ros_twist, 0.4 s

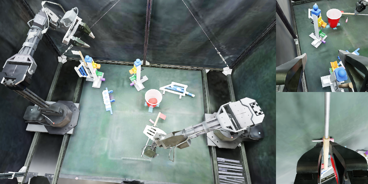R -36 -70 56, 39 17 -90, 32 90 31, 10. L 327 291 340, -17 -83 -53, -98 20 0, 60. Camera -229 14 984, 42 2 -91, 8 -100 1

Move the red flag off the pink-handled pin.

right_twist: {linear: {x: 0.010, y: 0.061, z: 0.139}, angular: {x: -0.13, y: 0.01, z: 0.39}}
right_gripper: {position: 0.000}
left_twist: {linear: {x: 0.000, y: 0.000, z: 0.000}, angular: {x: 0.00, y: 0.00, z: 0.00}}
left_gripper: {position: 0.061}
